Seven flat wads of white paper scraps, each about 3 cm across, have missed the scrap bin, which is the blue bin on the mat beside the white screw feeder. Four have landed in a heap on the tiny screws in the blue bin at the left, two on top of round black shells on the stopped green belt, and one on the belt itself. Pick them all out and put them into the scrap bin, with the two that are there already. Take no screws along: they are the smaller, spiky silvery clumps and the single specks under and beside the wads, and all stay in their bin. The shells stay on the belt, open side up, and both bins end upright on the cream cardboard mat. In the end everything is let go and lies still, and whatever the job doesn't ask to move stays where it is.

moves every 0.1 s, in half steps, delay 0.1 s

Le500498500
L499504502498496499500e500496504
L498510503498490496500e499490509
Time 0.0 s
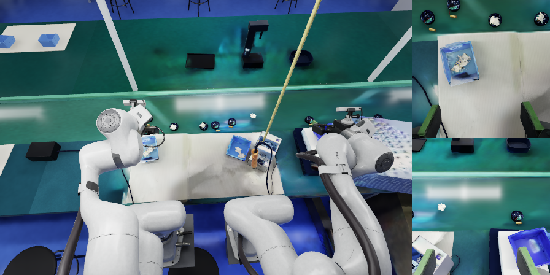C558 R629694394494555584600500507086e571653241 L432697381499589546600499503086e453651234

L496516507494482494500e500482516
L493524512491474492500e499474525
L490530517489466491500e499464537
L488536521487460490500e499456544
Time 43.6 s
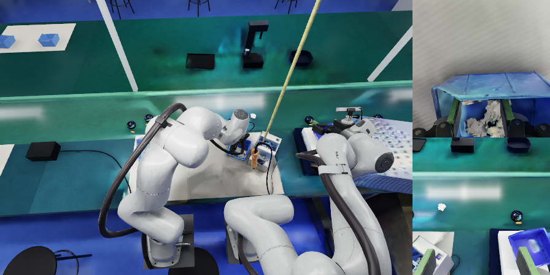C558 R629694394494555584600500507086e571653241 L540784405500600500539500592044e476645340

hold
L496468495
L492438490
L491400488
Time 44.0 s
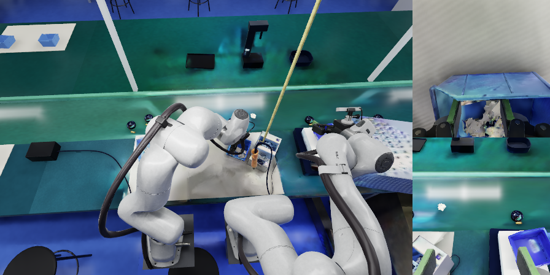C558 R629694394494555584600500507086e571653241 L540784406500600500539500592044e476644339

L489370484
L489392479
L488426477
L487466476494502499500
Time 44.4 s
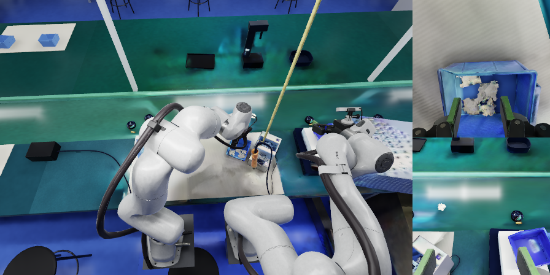C558 R629694394494555584600500507086e571653241 L541769407500600503538497592044e473640334

L486490473491502499500
L487500478494502499500
L489498487
L495494492
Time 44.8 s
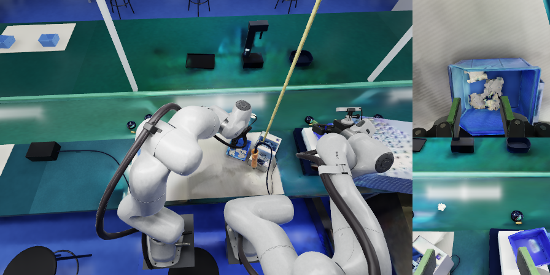C558 R629694394494555584600500507086e571653241 L539768405500600500538500593044e471638332

L499492497
L502494501
L502496501
hold
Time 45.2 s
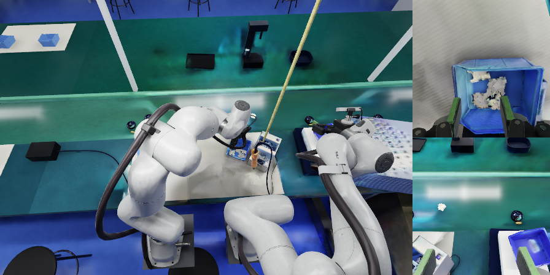C558 R629694394494555584600500507086e571653241 L539767404500600500538500592044e471637331

hold
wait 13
L470502519501496503500e493500503
L385502559503484507500e471492501
L263498600508470514500e439482496
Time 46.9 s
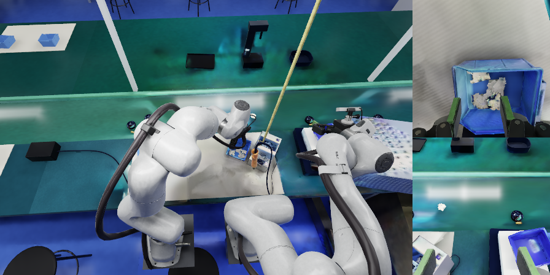C558 R629694394494555584600500507086e571653241 L537767405500600500537500593044e469637331

L284496585506474513500e443482494
L197488582508466519500e422472479
L289484541506478513500e445476474
L211480523508466519500e431470459
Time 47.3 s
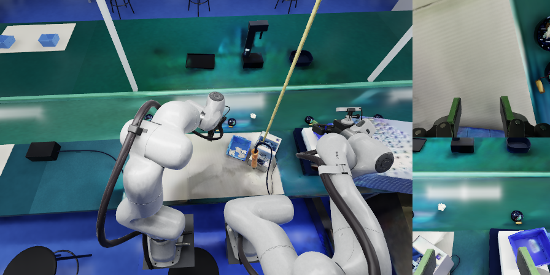C558 R629694394494555584600500507086e571653241 L501768420493600501521501598044e462635332

L295482503506476513500e451474461
L221480479504466516500e438470449
L188478448501460517500e435470438
L260482449502470513500e450476447
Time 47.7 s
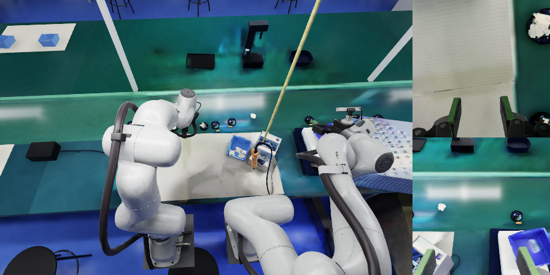C558 R629694394494555584600500507086e571653241 L461767423486599499503501600044e453632328

L282482432503474511500e458476442
L355484439502482508500e473482451
L417486455502490508500e486486461
L464488474501498505500
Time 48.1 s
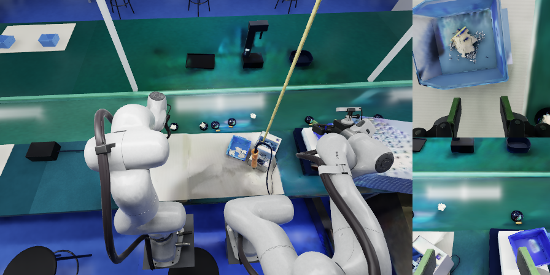C558 R629694394494555584600500507086e571653241 L427765414482598496486501599044e445630323

L493490489
L500492496
L499494497
L499494497
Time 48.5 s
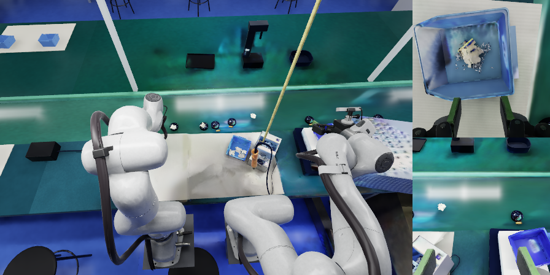C558 R629694394494555584600500507086e571653241 L424765413481598496485501599044e445629321

L501494498
L501494498
L501496498
hold
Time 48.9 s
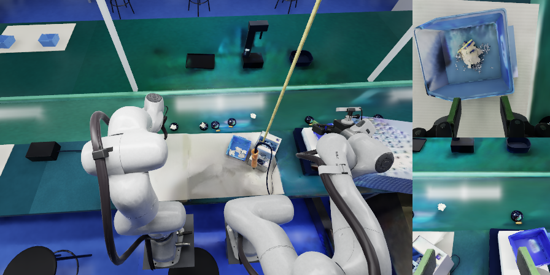C558 R629694394494555584600500507086e571653241 L424764412480598497487501599044e445629320

hold
hold
hold
hold
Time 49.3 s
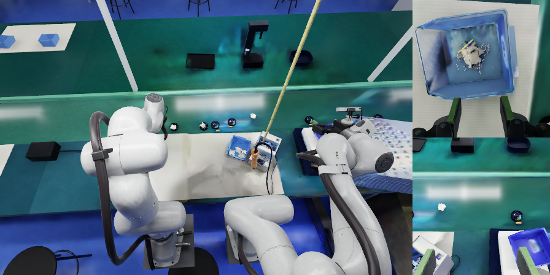C558 R629694394494555584600500507086e571653241 L424764412480598497486500599044e445629319

L497502501500494500484
L494502499501488498484
L488504497502476497487
L481504496502466497500
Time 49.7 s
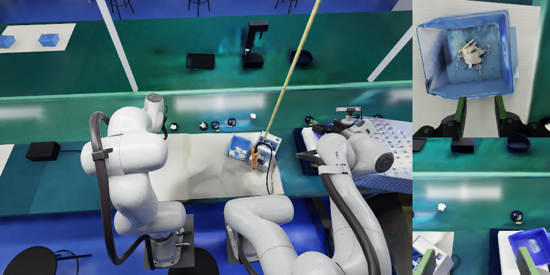C558 R629694394494555584600500507086e571653241 L424764412480598497483500599030e445629319

L478506494503458495500
L479506492502454492500
L481508493501452491500
L481510493501452491500
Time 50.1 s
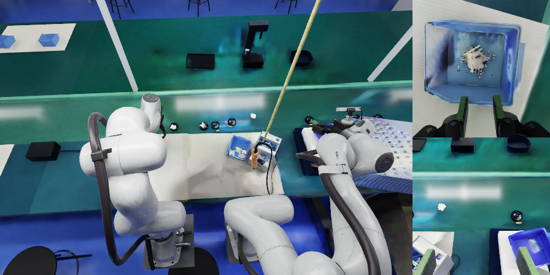C558 R629694394494555584600500507086e571653241 L421764411481598496464497593028e444629319

L481512493501452491500
L481514493499450490500
L481516496499450490500
L481518496499450490500
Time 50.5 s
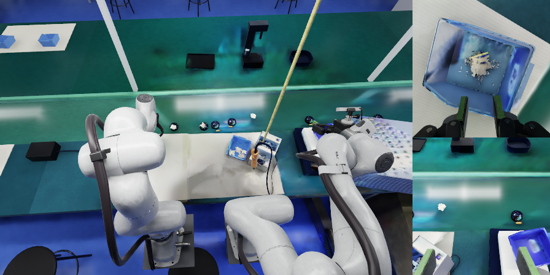C558 R629694394494555584600500507086e571653241 L418765410485599495443496582028e443629320

L480520498499450490500
L479524499501450491500
L478530501501450491500
L477534503501452491500
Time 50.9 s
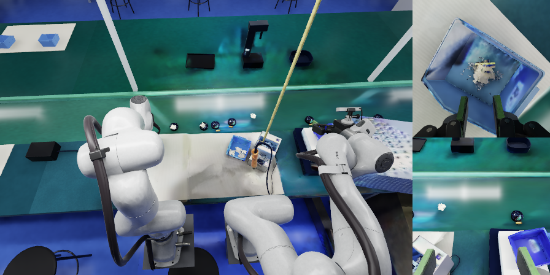C558 R629694394494555584600500507086e571653241 L415767407490599493424497565028e442629321

L479554504502456492500
L481566505501462494500
L485562505500472496500
L491560504499482495500
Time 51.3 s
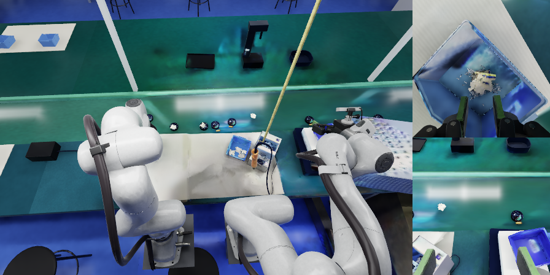C558 R629694394494555584600500507086e571653241 L412773406494600493412498548028e441631324

L494554506500490496500
L495542509500494496500
L495536509
L496532507
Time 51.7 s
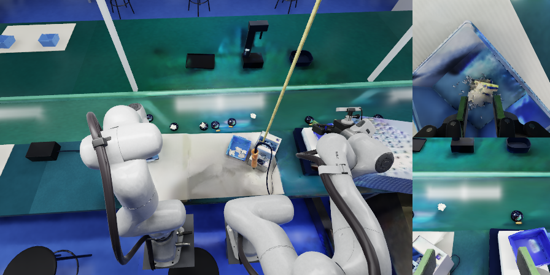C558 R629694394494555584600500507086e571653241 L412779406495600492410499544028e440633329

L498524508
L498518508499498497515
L498512508499498497515
L497510510499498497512
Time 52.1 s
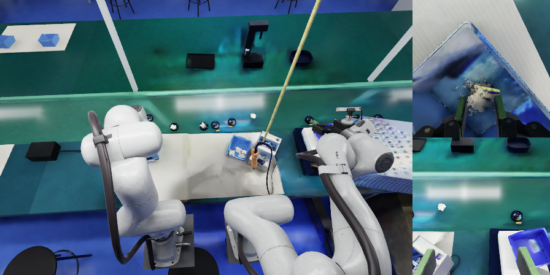C558 R629694394494555584600500507086e571653241 L412782406495600492410499544035e439634331

L497508510
L497508510
L497508510
L496506507
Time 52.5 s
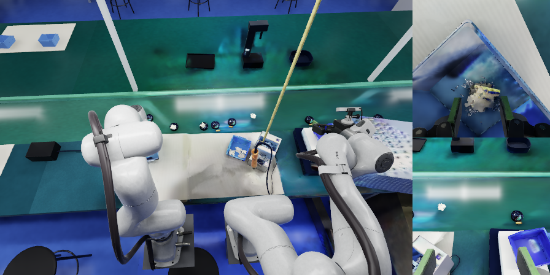C558 R629694394494555584600500507086e571653241 L412782406496600492410499543043e439634332

L497504505
L498502503
hold
hold
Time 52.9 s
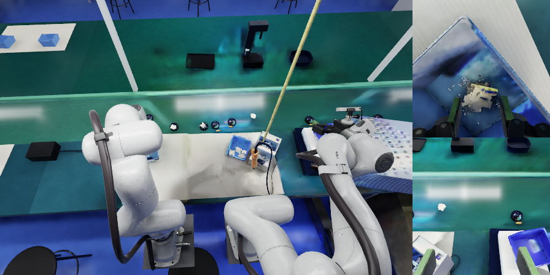C558 R629694394494555584600500507086e571653241 L411783407496600492410500543043e439635333

hold
L502498497
L502498497
L502498497
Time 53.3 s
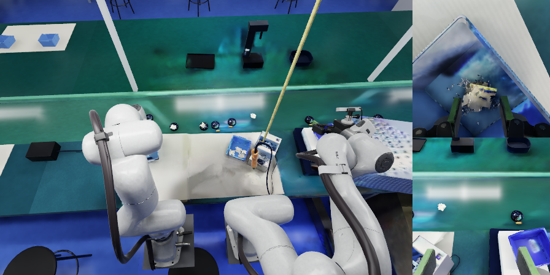C558 R629694394494555584600500507086e571653241 L411783407496600492410500543043e439635333

L502504497
L502510497
L500510496
L500514496
L500518496
L501516498
L500516500
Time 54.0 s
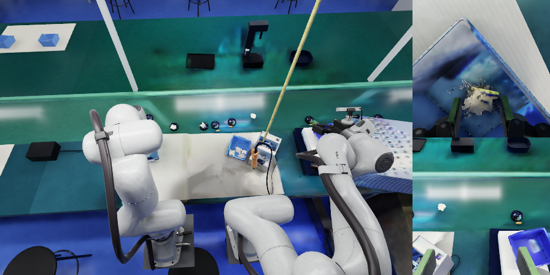C558 R629694394494555584600500507086e571653241 L411785407497600491410501543043e439636334

L499516502
L499512502
L499510502
L498506503
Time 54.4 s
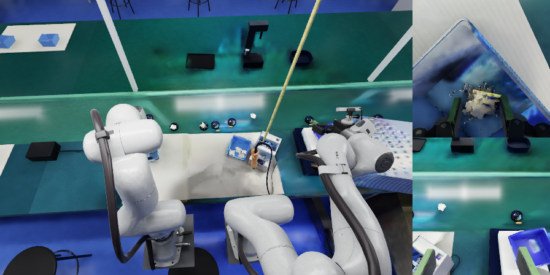C558 R629694394494555584600500507086e571653241 L411786406497600491410501543043e439636335

L498506503
L498506503
L498506503
L499504502
L500504500
hold
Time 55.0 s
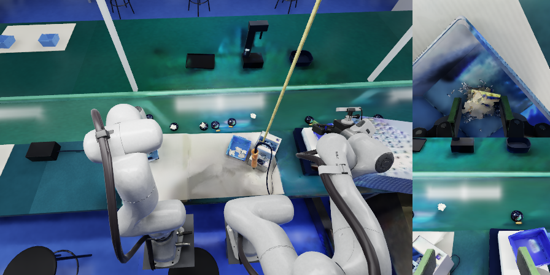C558 R629694394494555584600500507086e571653241 L411786407496600492410500543043e438637336

hold
hold
L499502497500500500460
L499502497500500500460
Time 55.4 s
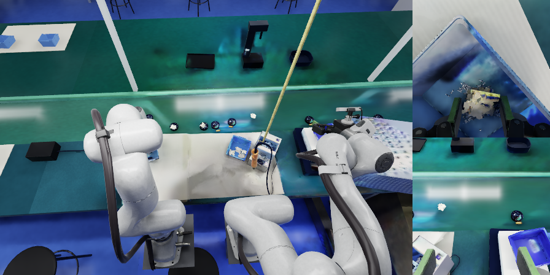C558 R629694394494555584600500507086e571653241 L411787407496600492410500543041e438637336

L501500498500500500460
L501498498500500500469
L501498498500500500471
L501498498500500500471
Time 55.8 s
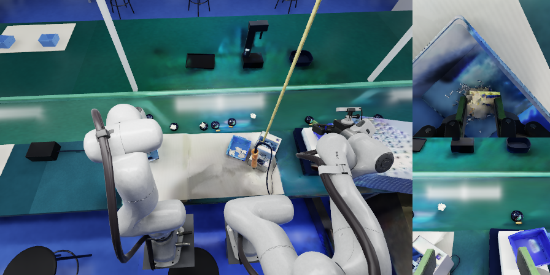C558 R629694394494555584600500507086e571653241 L411787407496600492410500543030e439637335

L501498498500500500471
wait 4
L504466493
L509434489
L509412489499514502490
L509398489496528502490
L508404486495540504490
L507416485494546506490
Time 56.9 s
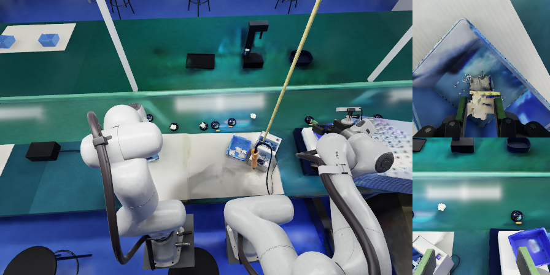C558 R629694394494555584600500507086e571653241 L412778407496600493413500550029e440633329

L506428483495548509490
L506436483493550508490
L505442484493550508490
L504442486493550508490
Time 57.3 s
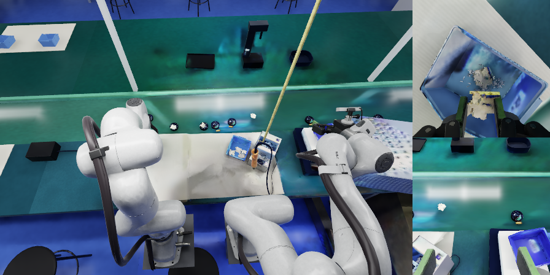C558 R629694394494555584600500507086e571653241 L413768406492599493427499568029e442629321

L502444485495550509490
L502444485494550510490
L502444485494550510490
L502444485494550510490
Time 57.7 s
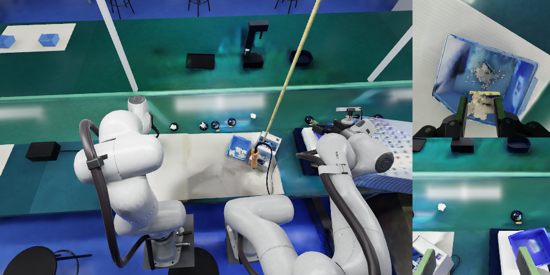C558 R629694394494555584600500507086e571653241 L414762405488599494446498584029e443627315

L502444485494550510490
L500446484494548510490
L500448484494548510490
L499448486495548509490
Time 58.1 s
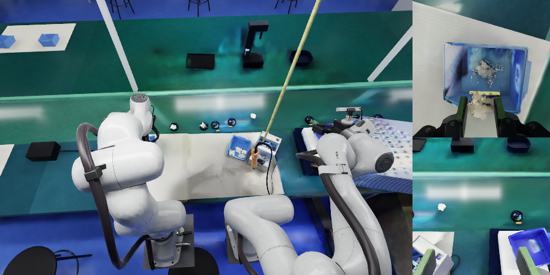C558 R629694394494555584600500507086e571653241 L415756404484599496468499595029e444626309

L498460487495534509490
L497470489496520507490
L493480491496510507490
L494486494497506505490
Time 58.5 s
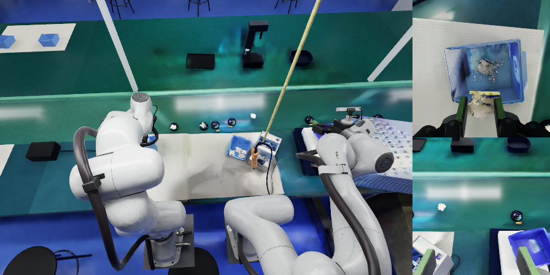C558 R629694394494555584600500507086e571653241 L416752403482598498483499599029e445625304

L493488496497504505490
L493488496497504505490
L495488497497502505490
L496490500
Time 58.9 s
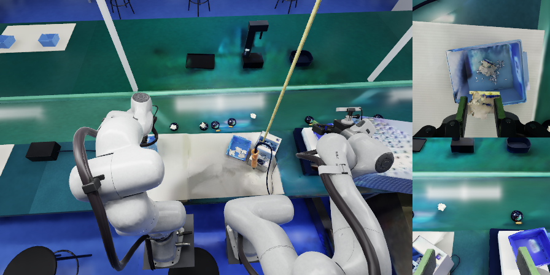C558 R629694394494555584600500507086e571653241 L416751402481598497485500599029e445625304

L499492502
L498496503
L500498504
L500500504
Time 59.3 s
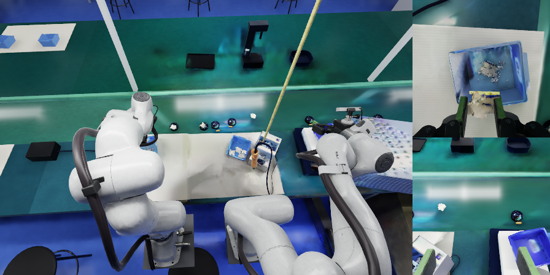C558 R629694394494555584600500507086e571653241 L415750402479598497486500599029e445625302

L500502504
L500502504
L498502503
L499504502
L499504502
L499504502
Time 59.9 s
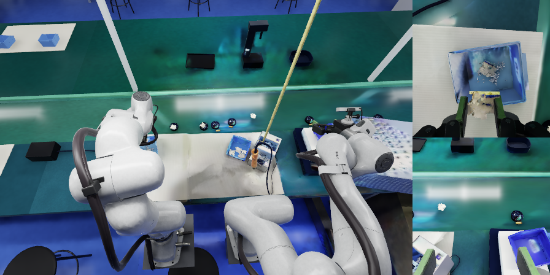C558 R629694394494555584600500507086e571653241 L415750402479598497486500599029e445625303

L499504502
hold
hold
hold
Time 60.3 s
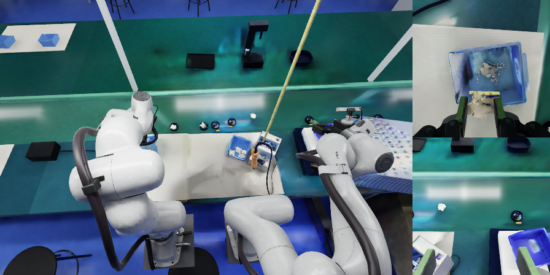C558 R629694394494555584600500507086e571653241 L415750402479598497485500599029e445625303

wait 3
L526502518501506498490e503502511
L599508564502518497490e510506541
L714522614503534495490e527516586
L696524601503528495490e524516580
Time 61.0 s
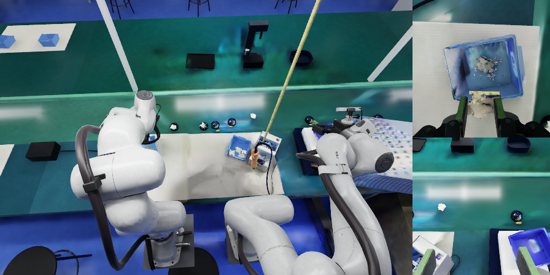C558 R629694394494555584600500507086e571653241 L421750406479598498491500600029e446625305

L795546611501536487490e544528613
L708542573499524486490e532524587
L809556564498536480490e560540606
L722544542498524485490e549532578
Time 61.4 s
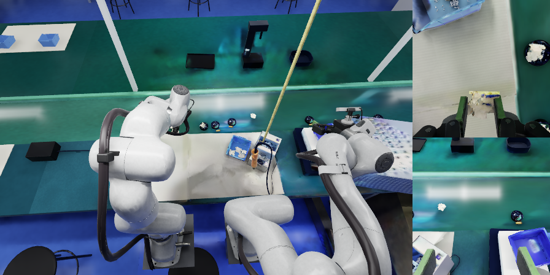C558 R629694394494555584600500507086e571653241 L461754419482598503510499600029e452628317

L822558511496534479490e578546588
L732544502496524484490e557536564
L801552464493530477490e579548566
L708538473494520483473e556538547
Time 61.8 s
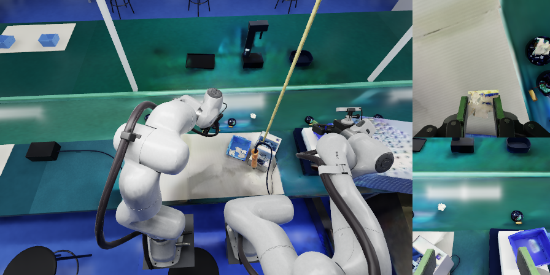C558 R629694394494555584600500507086e571653241 L503761419489599504527499596027e462633328

L730540447491520480473e567542545
L687534449491516483473e556538536
L626522468495510485490e537528524
L564512490496504491490
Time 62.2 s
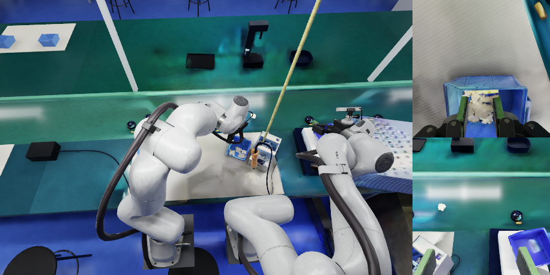C558 R629694394494555584600500507086e571653241 L536766410496600501538501592027e471638333

L520504510498498492490
L501498514500496493490
L500496512499498495490
L499496509499498495490
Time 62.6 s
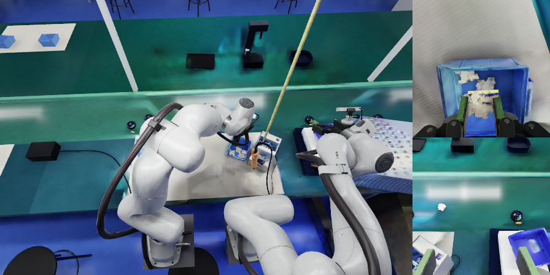C558 R629694394494555584600500507086e571653241 L542768409498600500539501592027e473640335

L501498505
L500500504
hold
hold
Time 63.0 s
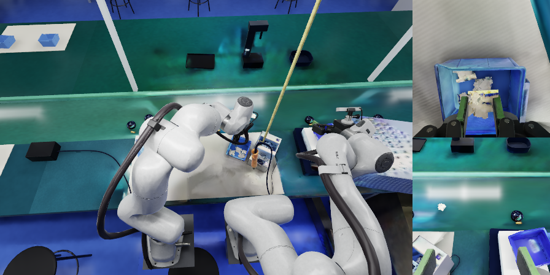C558 R629694394494555584600500507086e571653241 L542767410500600500537500593027e473640335

hold
hold
hold
L501506498
